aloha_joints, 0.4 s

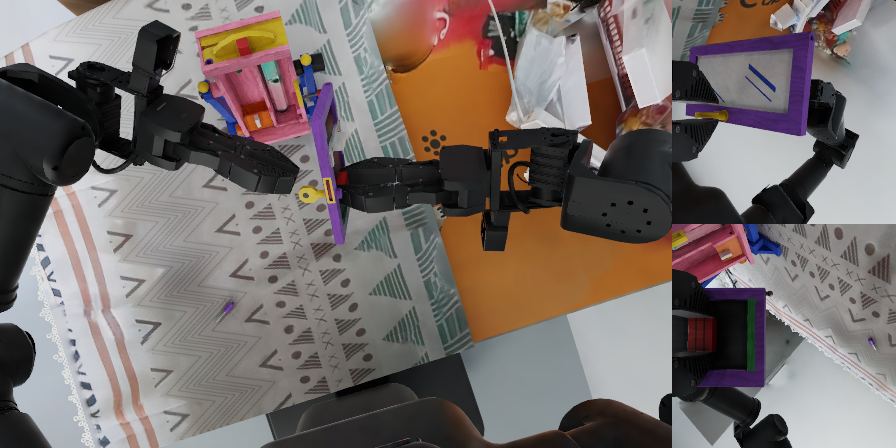R joints -88 -93 116 -133 75 -14 -23, 311 -91 217, 27 94 -22, -58 34 74, 32. L joints -67 35 -66 -84 68 59 -81, 341 -17 257, -63 -77 -11, -52 31 79, 15. Camera 271 -55 808, -1 -1 -100, -31 -95 1
[-1.171, 0.614, -1.144, -1.459, 1.195, 1.027, -1.418, 0.14, -1.536, -1.624, 2.020, -2.327, 1.314, -0.240, -0.402, 0.30]

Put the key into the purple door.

[-1.193, 0.620, -1.160, -1.422, 1.164, 1.013, -1.477, 0.14, -1.536, -1.624, 2.020, -2.327, 1.313, -0.240, -0.402, 0.00]
